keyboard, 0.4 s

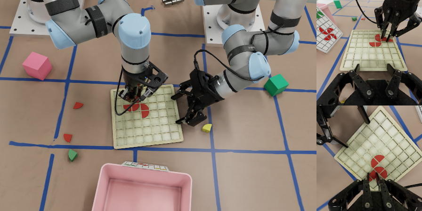R -21 797 487, 0 100 0, -61 0 -80, 25. L 108 807 445, -70 71 -9, -13 0 99, 89. Camera 817, 6 87 50, 100 -7 0

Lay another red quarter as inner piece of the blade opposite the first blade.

R> w1 z15
